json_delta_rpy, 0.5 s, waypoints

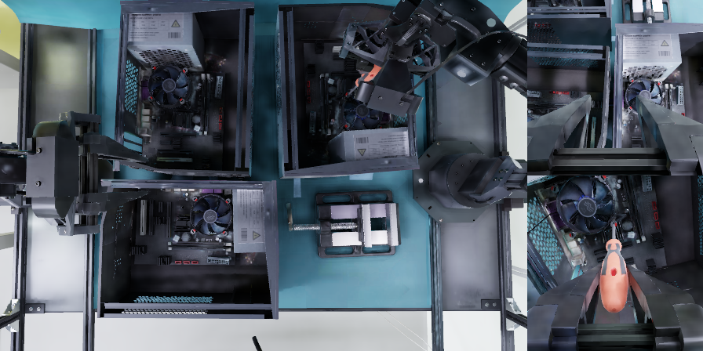R 201 -196 241, 0 1 -100, 25 97 1, 21. L 2 186 353, 0 -71 -71, -100 -1 1, 41. Camera -19 14 830, 5 -2 -100, -1 -100 2

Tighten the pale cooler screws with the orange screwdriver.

{"right": {"position": {"x": -1.5, "y": 0.2, "z": -6.9}, "rotation": {"roll": 0.1, "pitch": -0.1, "yaw": 0.0}, "grip": 0.00}, "left": {"position": {"x": 0.2, "y": 0.1, "z": -0.3}, "rotation": {"roll": 0.0, "pitch": -0.1, "yaw": 0.0}, "grip": 0.60}}
